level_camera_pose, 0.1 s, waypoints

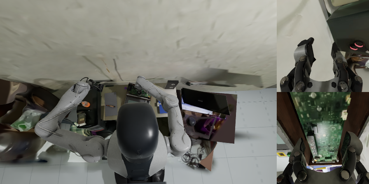R -1 1251 411, -1 100 0, 24 1 97, 86. L -432 1067 422, -3 87 50, -32 47 -82, 37. Camera 1280, -1 95 31, 100 2 0
R500813353499600500524501597086 L392767356497587550468547418037

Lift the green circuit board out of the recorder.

R500813353500600500523500597085 L392767356498586550468547418038
